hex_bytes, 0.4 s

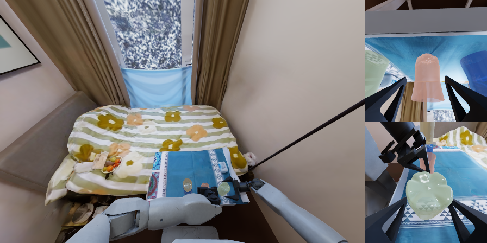R 295 848 202, -91 42 0, 0 0 100, 88. L 158 844 201, 0 85 53, -100 0 0, 83. Base. Head 0 43. Camera 904, 0 68 73, 100 0 0

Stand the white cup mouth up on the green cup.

8457F06A781182C80B0558377D07668147FC8130EE800800800800800
